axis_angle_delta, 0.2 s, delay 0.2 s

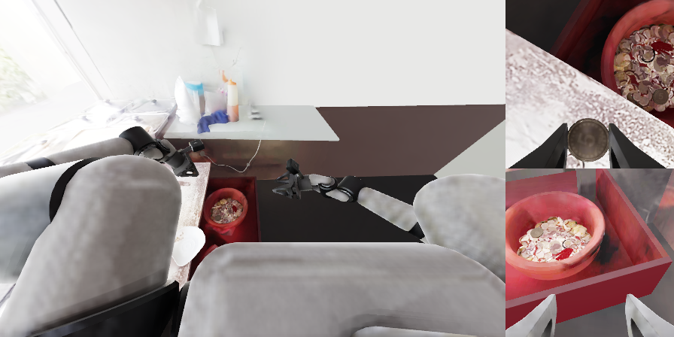R 435 -39 36, 22 87 -44, 97 -25 -1, 45. L 481 295 65, 24 -35 -91, -82 -57 0, 27. Base. Camera 64 58 513, 70 0 -71, 0 -100 0

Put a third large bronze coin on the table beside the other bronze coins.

right gripper: 4.6
left position: 0.7 4.9 0.0; rotation: 0.08 0.01 -1.00 3.3; gripper: 2.2
base: 0.0 0.0 0.0
